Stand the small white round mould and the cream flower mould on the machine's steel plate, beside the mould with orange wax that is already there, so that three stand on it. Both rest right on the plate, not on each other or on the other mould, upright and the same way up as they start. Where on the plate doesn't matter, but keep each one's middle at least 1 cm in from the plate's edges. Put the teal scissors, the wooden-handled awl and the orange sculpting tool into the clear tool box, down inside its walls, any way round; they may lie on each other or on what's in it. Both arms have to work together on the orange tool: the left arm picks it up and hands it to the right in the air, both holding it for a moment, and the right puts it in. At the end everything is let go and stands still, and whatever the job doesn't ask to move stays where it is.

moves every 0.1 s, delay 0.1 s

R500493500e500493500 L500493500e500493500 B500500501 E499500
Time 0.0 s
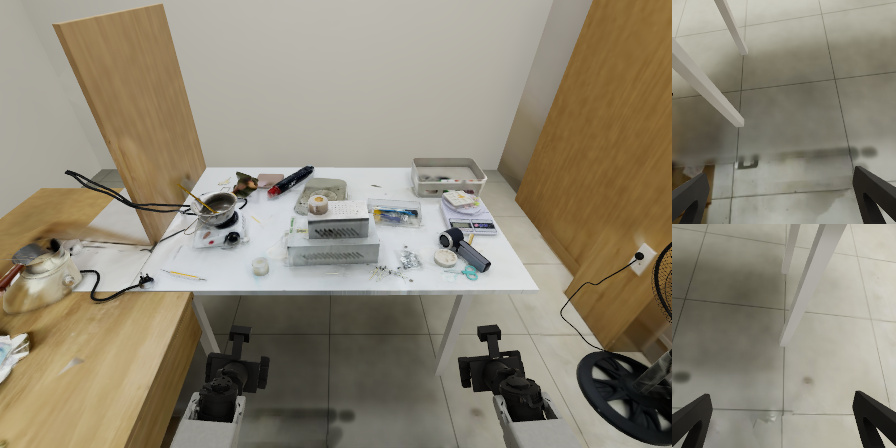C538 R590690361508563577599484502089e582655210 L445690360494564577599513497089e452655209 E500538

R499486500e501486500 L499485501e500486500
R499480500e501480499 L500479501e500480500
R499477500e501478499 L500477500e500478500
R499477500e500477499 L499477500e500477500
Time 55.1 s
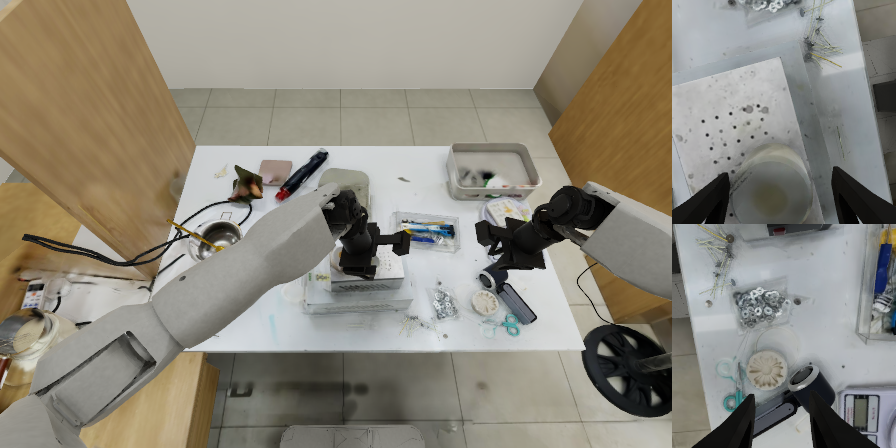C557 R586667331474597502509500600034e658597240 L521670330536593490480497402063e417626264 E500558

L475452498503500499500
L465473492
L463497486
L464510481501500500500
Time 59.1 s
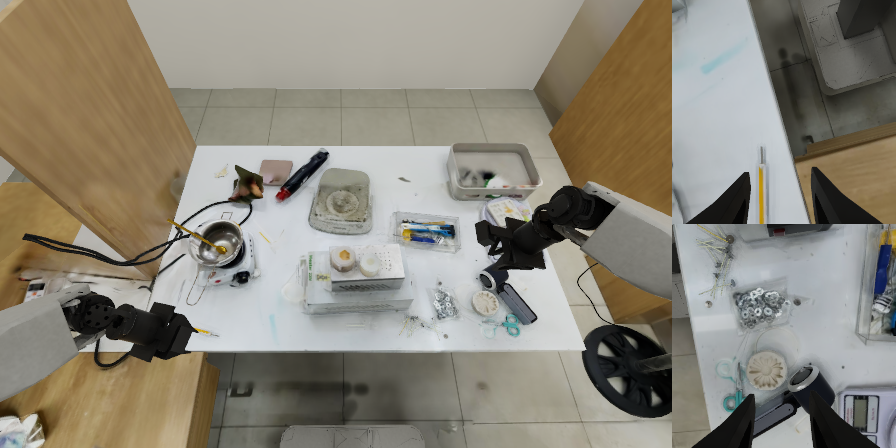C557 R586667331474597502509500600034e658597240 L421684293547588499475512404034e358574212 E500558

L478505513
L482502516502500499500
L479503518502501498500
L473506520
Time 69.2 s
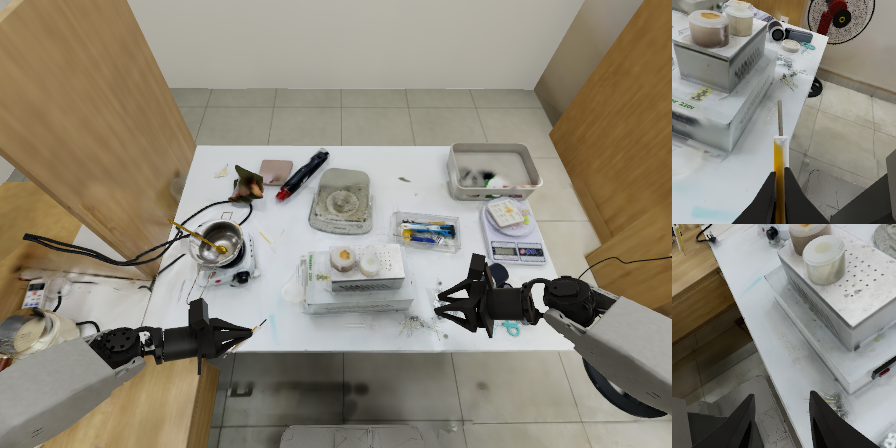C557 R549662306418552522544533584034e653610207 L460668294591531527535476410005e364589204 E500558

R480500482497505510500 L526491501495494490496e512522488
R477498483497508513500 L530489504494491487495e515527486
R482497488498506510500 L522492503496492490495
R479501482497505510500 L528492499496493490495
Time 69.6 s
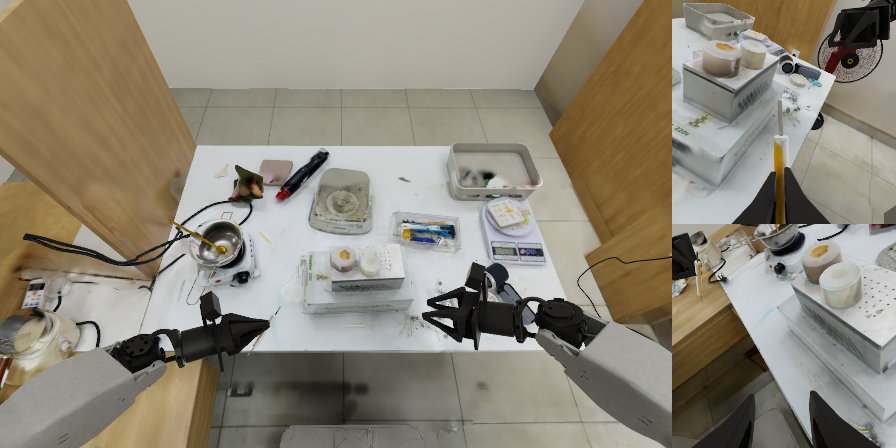C557 R541662300413542527545542579034e649615199 L471664296591519536540465415005e368597200 E500558

R477498483497508513500 L530490502494491488496
R483496489498506510500e482512476 L521491504496493491496
R480499483497505510500e479512474 L526490503496493489496
R478498483498508512500 L529489504494491488496
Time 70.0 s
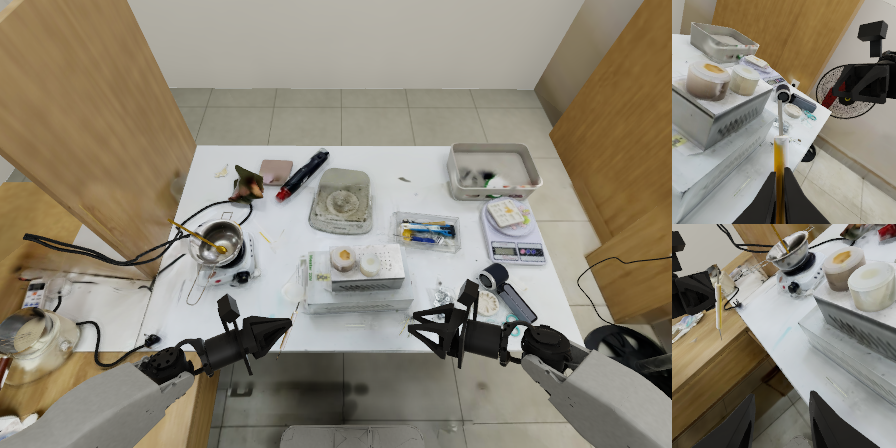C557 R535662295411531533545550574034e643619190 L480662296590510543543455422005e374605197 E500558

R483496489499506510500 L522492504495493491496
R479499485497506510500 L527489501496494490496e522524486
R478498487497507511500 L527490503495492489496
R481496491498507510500 L523492504496492490496
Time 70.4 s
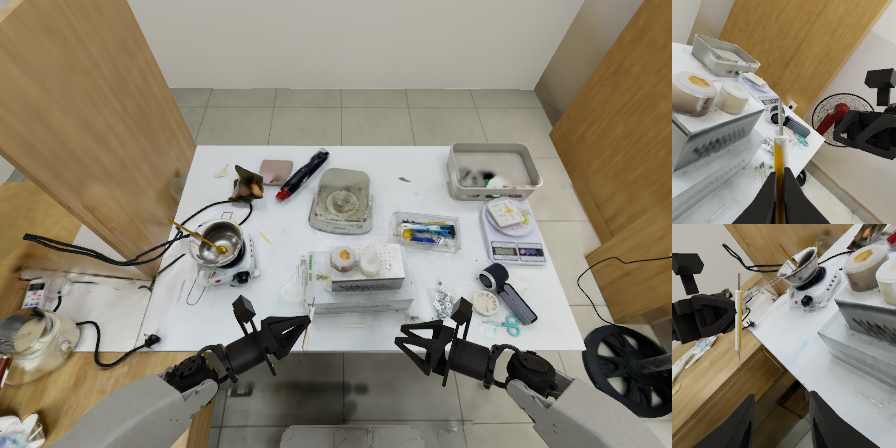C557 R528660292411518542544557569034e636623182 L489659299584501554545444431005e380613193 E500558

R481500493498503506500 L522492505498496493496
R482501499499502504500 L518494507498497496496
R485500504499502503500 L515495510499497497496
R487498506500502502500 L512493510500498497496
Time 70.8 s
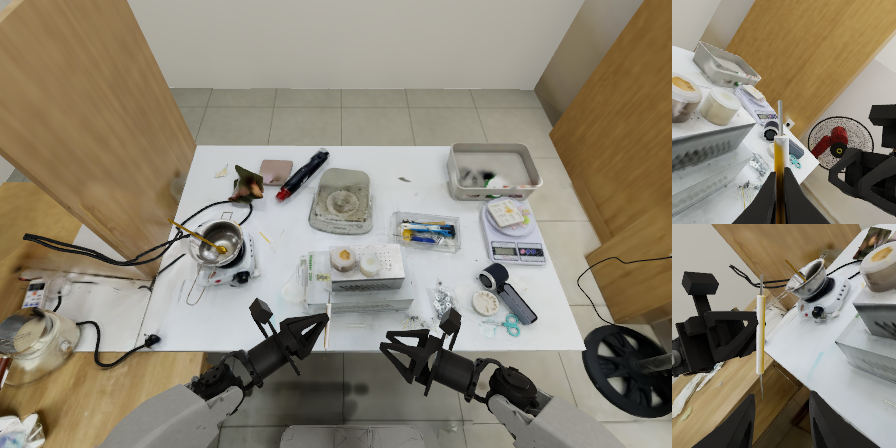C557 R521661289411513544542563565034e629627178 L497658300582497558544438435005e387620190 E500558

R489498503 L510494509
R491500502500501501500 L508497507499499499496
R492500501 L507498506
R492500502500501501500 L507497505500499498496
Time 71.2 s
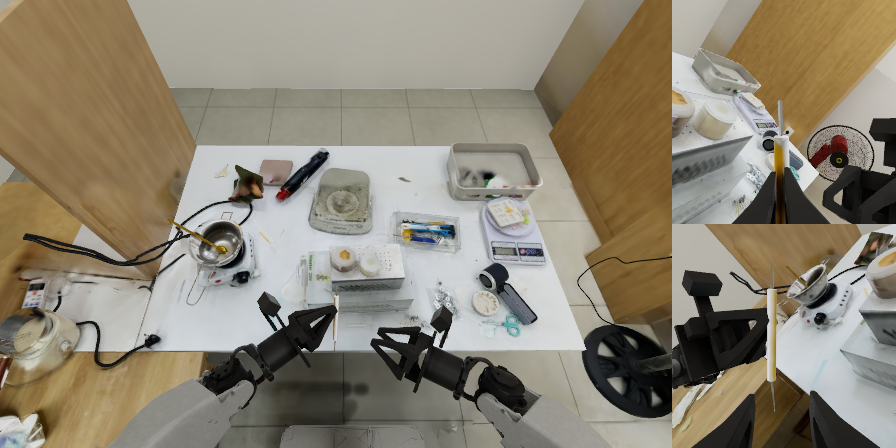C557 R518661290412512546542564565034e626629178 L500656302580495559543437436005e391623191 E500558

R492499502 L507496505
R492499502500501502500 L507497505499499499496
R494499501 L504497504
R497500500 L502497503
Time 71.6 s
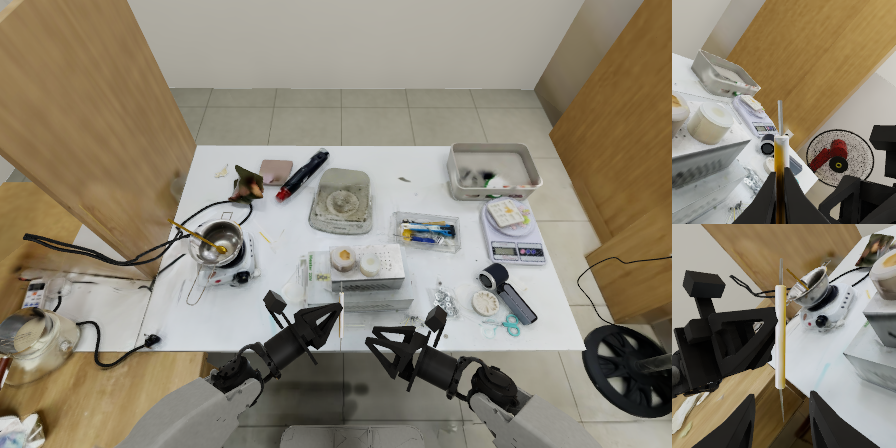C557 R515661291412510547542564564034e624631178 L503656304580495560543435437005e393625191 E500558

L500498502
L500497502
L500498501
L500498501
L500498501
L500498501
R499498500 L500498501
L500498501
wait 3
R492500504
R486501507
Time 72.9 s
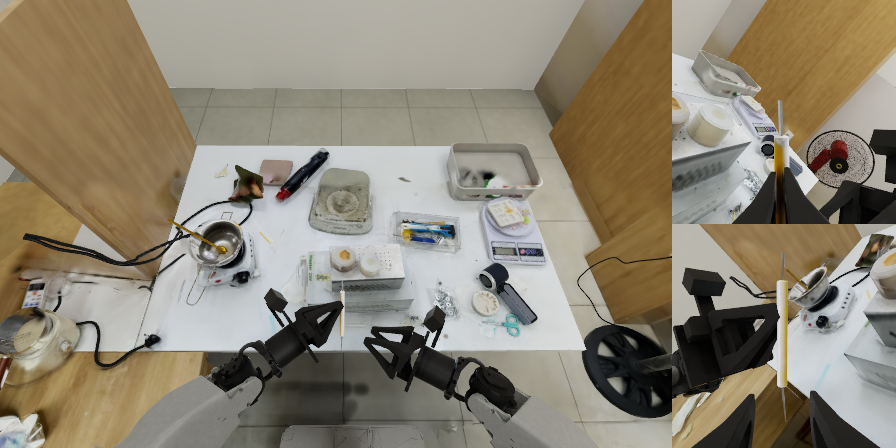C557 R514661291412510547541564564034e622632179 L503656304580494560543435437005e393626191 E500558

R481501511
R482500512
R485501510
R488500508
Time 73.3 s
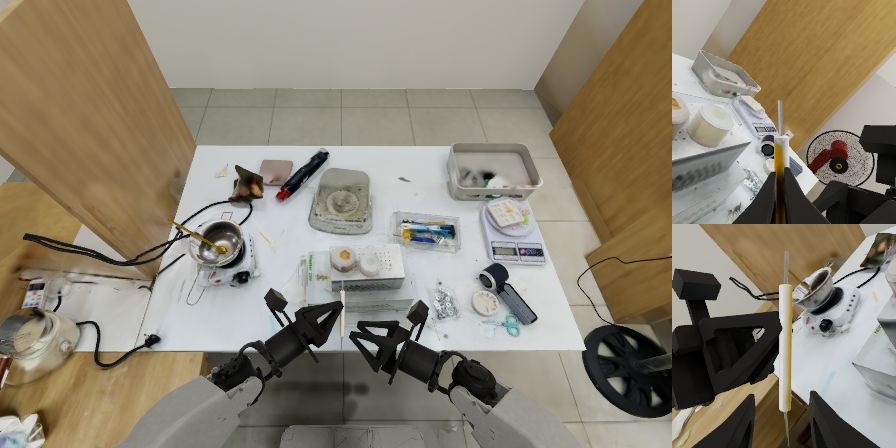C557 R507662294412509547541564564034e617636182 L503656304580494560543435437005e393626191 E500558

R491501506
R492501506
R495500504
R495500503
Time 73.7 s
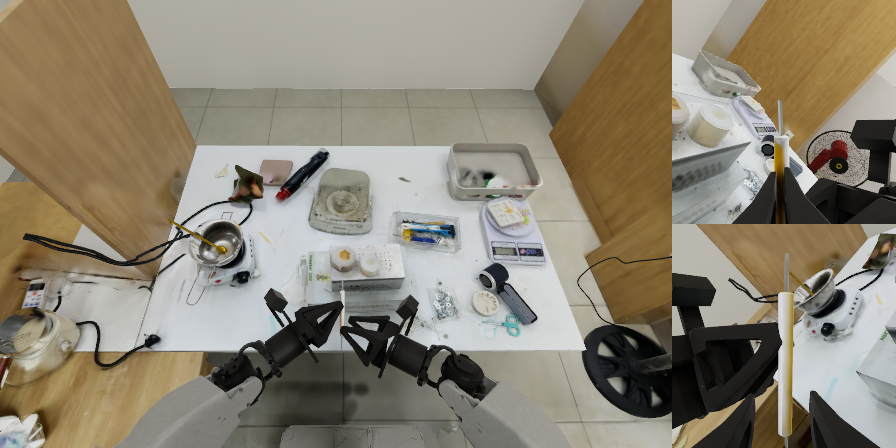C557 R504662296412509547541564564034e614638184 L503656304580494560543435437005e393626191 E500558

R495501503
R493501504
R494501504
R496500503500500499466
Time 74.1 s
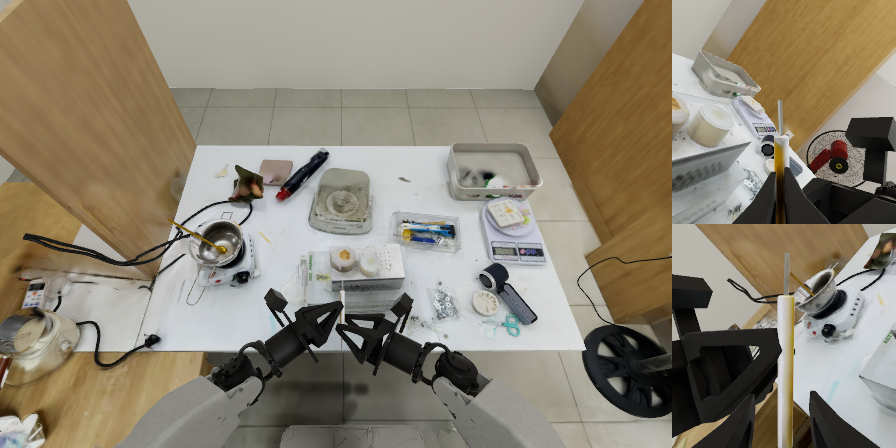C557 R501663297412509547541564564034e612639185 L503656304580494560543435437005e393626191 E500558

R499501501500500499466
R500500500500500499479
R500499500500499500493
R500500499500499500493
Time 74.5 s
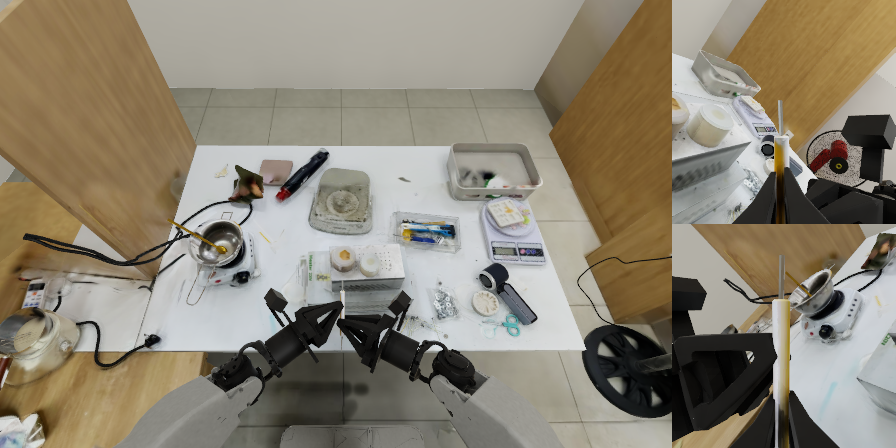C557 R501663298413510547542564564008e612640185 L503656304580494560543435437005e393626191 E500558

R500500499500500500493
hold
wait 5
L500499500500500500526
L500499500500500500526
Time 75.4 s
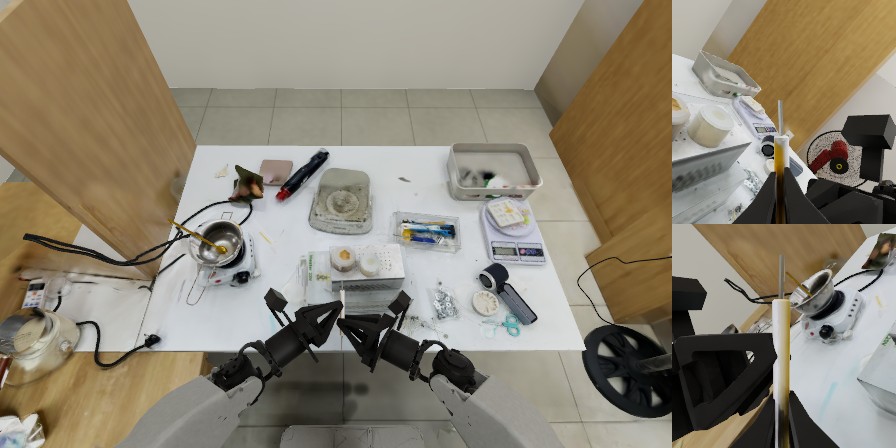C557 R501663298412510547542564564008e612640185 L503656304580494560543435437010e393626191 E500558

L500499500501500500519
hold
hold
hold
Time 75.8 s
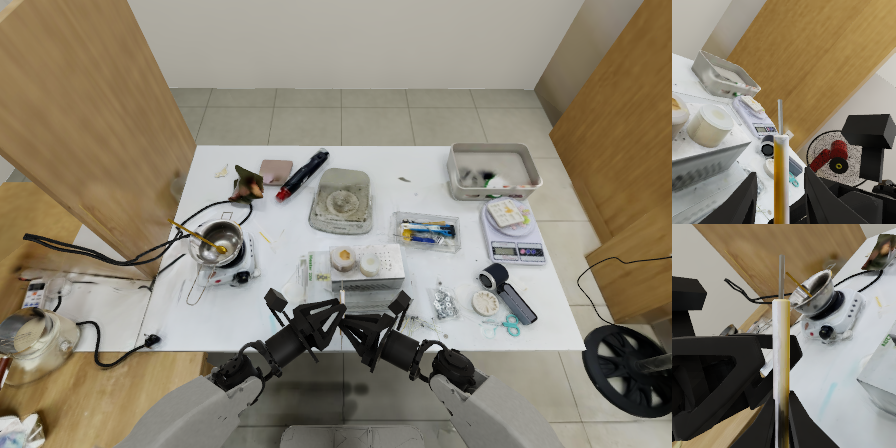C557 R501663298412510547542564564008e612640185 L503656304580494560543435437029e393625191 E500558

hold
L495499496
L490500492
R512494495 L483502487
R523489489500499499493 L478504483
R533490496500497495493 L479504484
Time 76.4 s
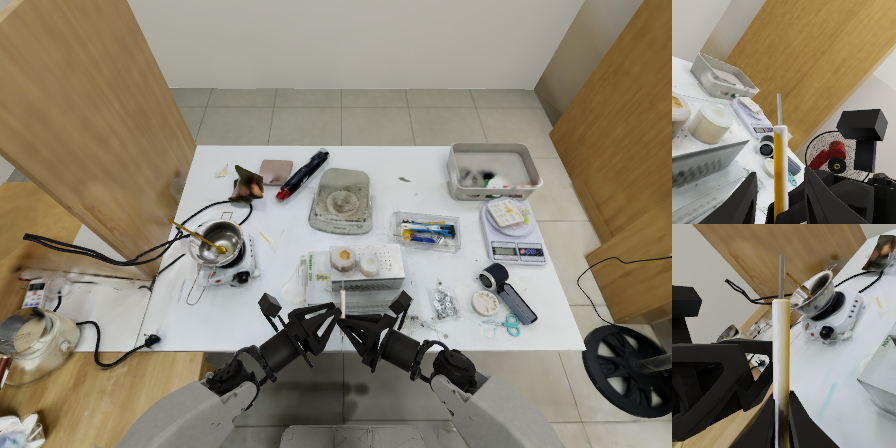C557 R504661297412510547542564565008e615638185 L498656301580493560543436436029e390622189 E500558

R538496505501495491493 L482503484
R534497510501495491493 L485502487
R529497522502494490493 L484501488
R523500528502492489493 L482501489
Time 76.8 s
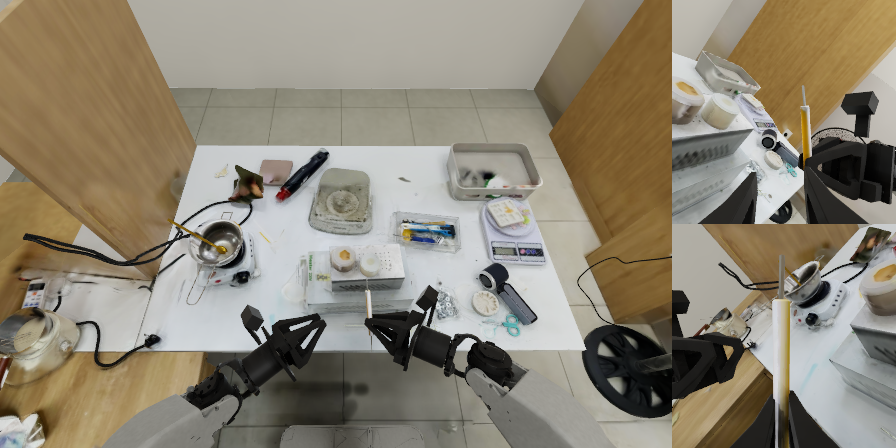C557 R517661299411521541545559568008e625633189 L492657296580493560543436436029e385616186 E500558

R519501529503493489493 L484500489
R520502531504494488493 L484501489e492486491
R521504530503493488493e511496535 L483500489e492485491
R519505527502493489493 L484501490
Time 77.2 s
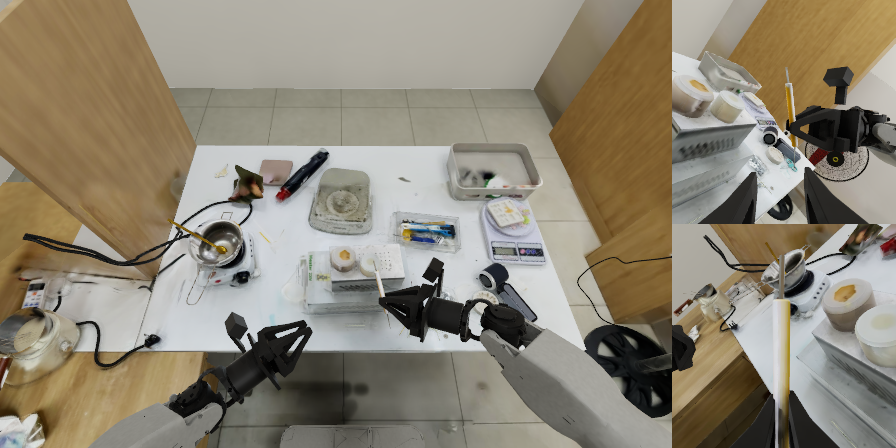C557 R524663310411533532545550574008e631632202 L485656293579493560543436436029e381611184 E500558

R520503531502494489493 L484501490
R521503532503493488493 L482499491
R520502530503494489493 L482499493
R522502533503494488493 L482499493
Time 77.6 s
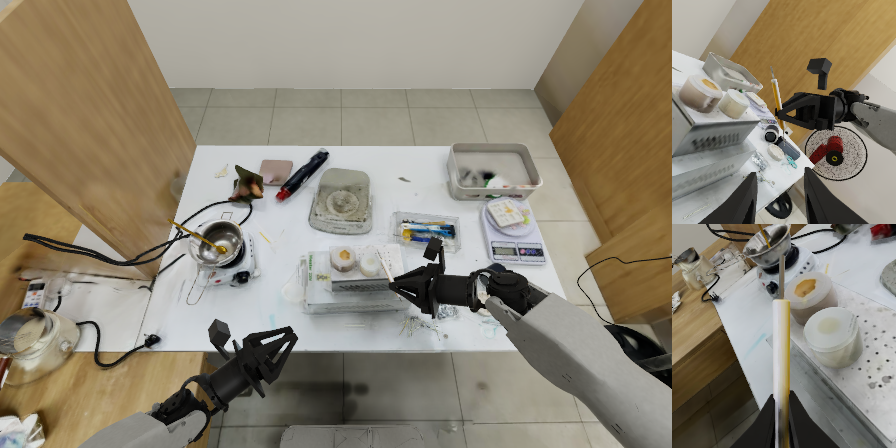C557 R530666321414545526545541579008e634630215 L479656290580493560543436436029e377606183 E500558

R522503532502493488493 L482499492
R521502531502494489493 L483500493
R523500534503494489493 L482500492
R523502534503493488493 L481499492
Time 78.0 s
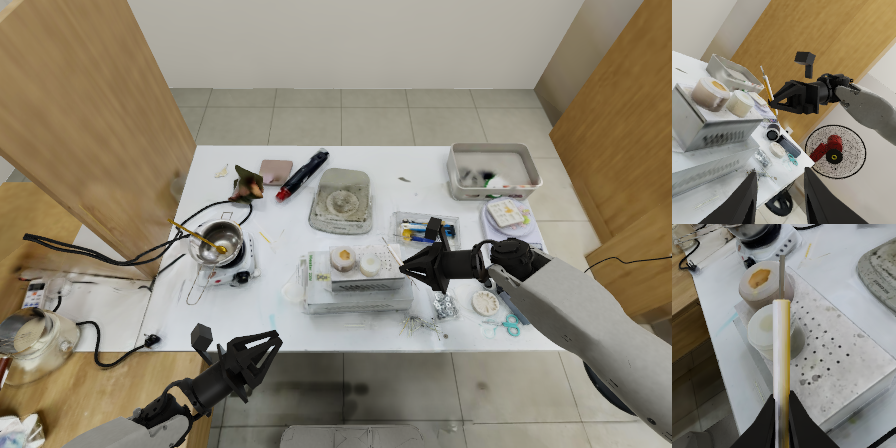C557 R537668331420557518542533584008e637626229 L473655288580493560542436436029e373600183 E500558

R521502531503494488493 L483500493
R522499534503495488493 L482500493
R523500534503494488493 L481499493
R521500532503494490493 L483500493
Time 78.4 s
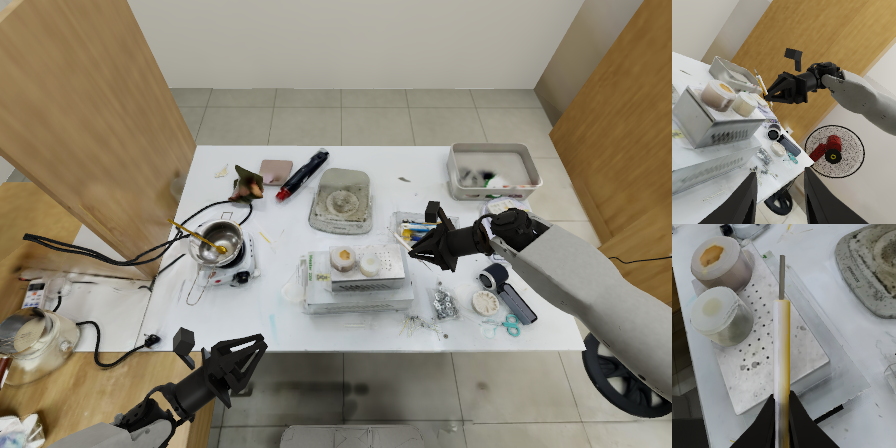C557 R544672341428569512538524589008e637621242 L466654286579492560542436436029e370594183 E500558

R522499534503494489493 L482501493
R523500535503494488493 L481499492
R520499532503495489493 L483500493
R520497534503494490493 L483501492
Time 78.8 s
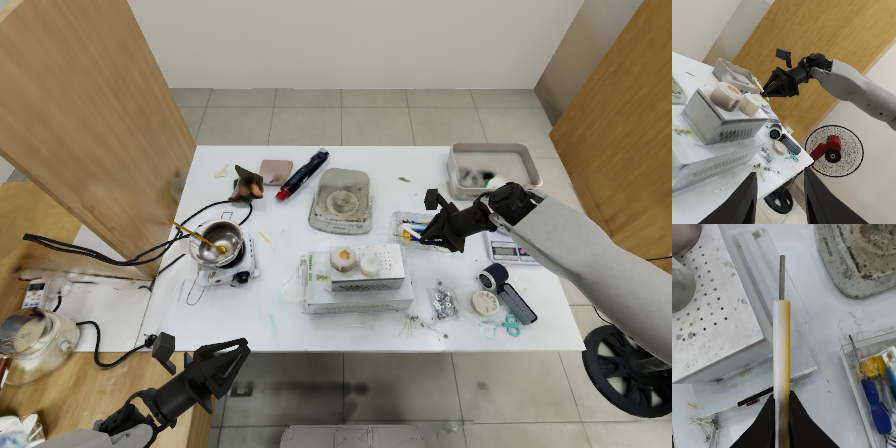C557 R553674353440579508534516593008e636616254 L459654284580493560543436436029e366587185 E500558

R519499533503493489493 L481499493e486474516
R517499533503494490493 L483500493e486473520
R517497533503494490493 L482500493
R519499534503493489493 L481498495
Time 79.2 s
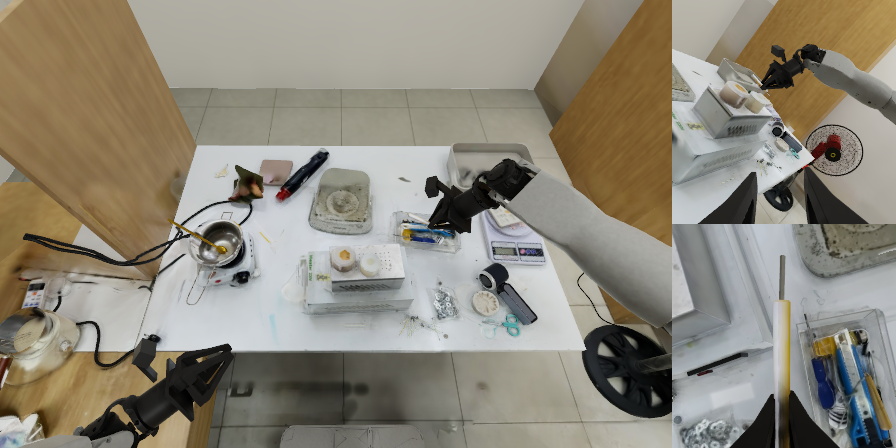C557 R560676363451587504526510596008e633612265 L453653282580493560542436436029e362579190 E500558

R517499532503494490493 L483499495
R516498533503494490493 L483501491e490475522
R517499532502494490493 L482500492e490473526
R515500530502494490493 L482499494
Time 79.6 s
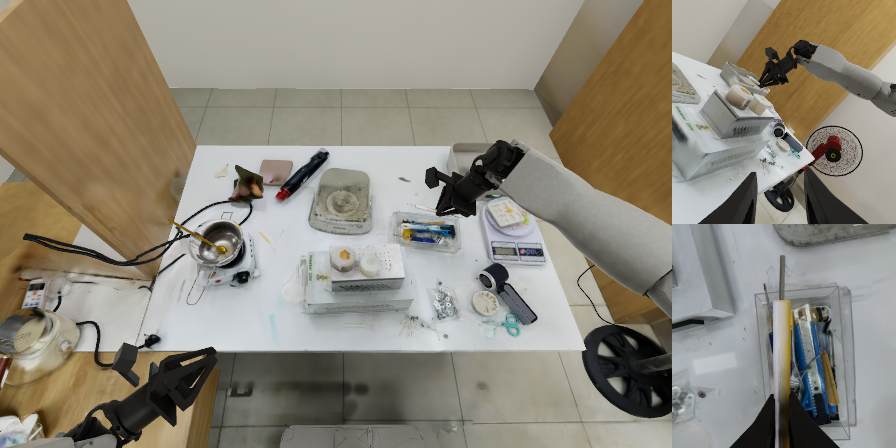C557 R567679374465593503518504598008e629608274 L446654277579493561542434438029e359572195 E500558

R508496519502497495493 L488496503
R503502512502498497493 L492496502
R503510508 L493498497
R505514506500499497493 L492500494e497488512
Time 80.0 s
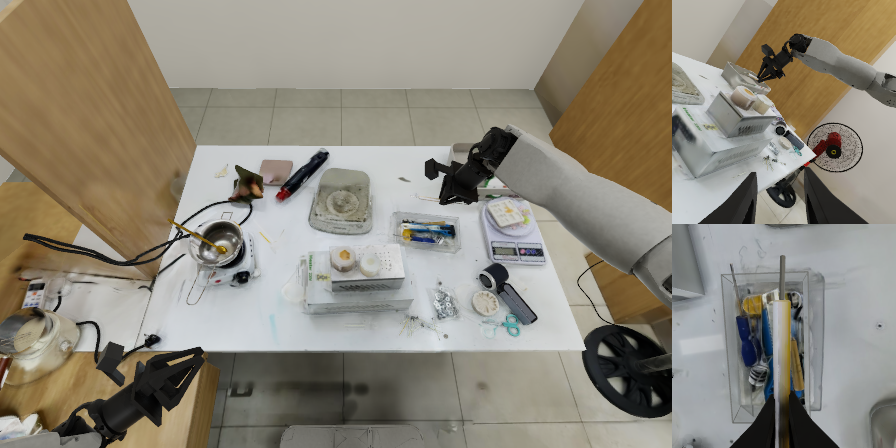C557 R570680381470595504514500599008e625606279 L442652279579492560543436436029e357566201 E500558

R502512504 L493501495e497489513
R501508505500498498493 L494498501
R501506505 L494493508
R502505504 L495494506
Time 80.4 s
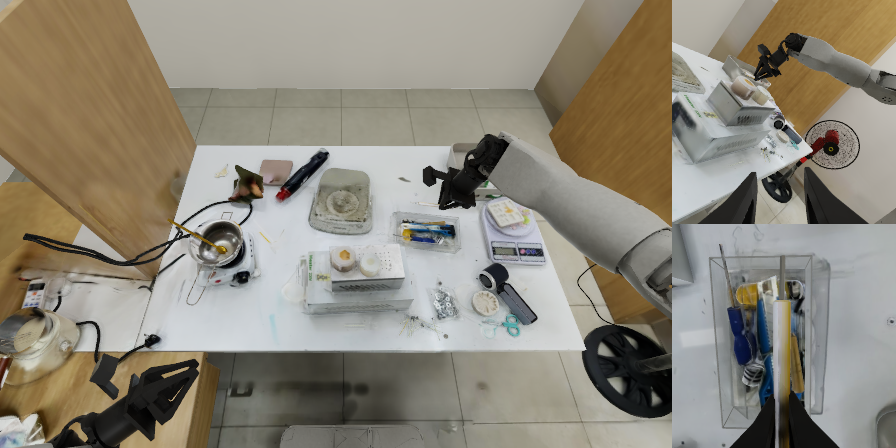C557 R571686381472596502512502599008e622607281 L440652277579493560543435437029e356564203 E500558

R502503504501500499493 L496499500
R503504505 L496500498
R502503504501499499493 L496500498
R501501503 L497500499
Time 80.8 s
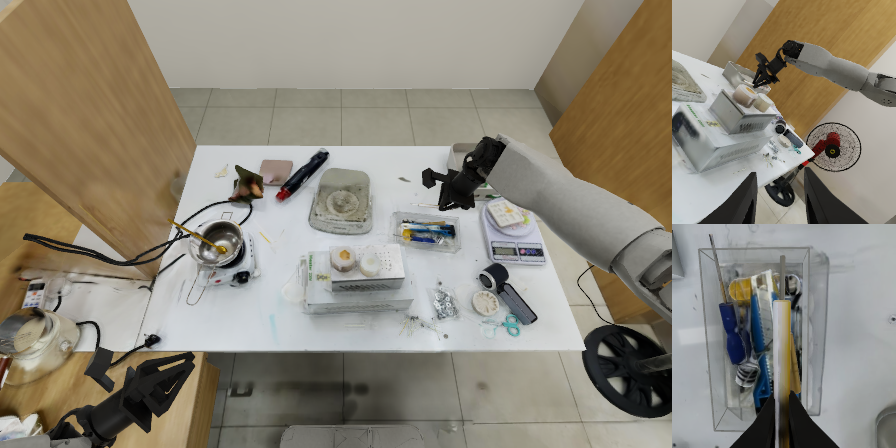C557 R572688382473596502512501599008e621607282 L439652278580493560543436436029e356563204 E500558

R499498502 L498500499
R500497502
R501497502
R501497502
R500497502
R500497502
R500498501
